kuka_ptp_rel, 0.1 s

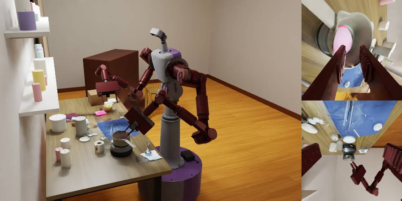R joints 145 -115 -77 -89 22 124 110, 487 0 192, 0 71 -70, -100 0 0, 92. L joints 62 52 -85 -121 -56 86 -81, 479 431 152, 51 -41 -76, 59 -47 66, 20. Base. Head 0 57. Camera 847 1822 873, -33 -88 -34, -94 35 0

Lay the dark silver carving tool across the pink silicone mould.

R: PTP_REL {A1 0.89, A2 0.65, A3 -3.68, A4 2.08, A5 -1.49, A6 -0.01, A7 3.15}
R: GRIP(92.0)
L: GRIP(19.5)
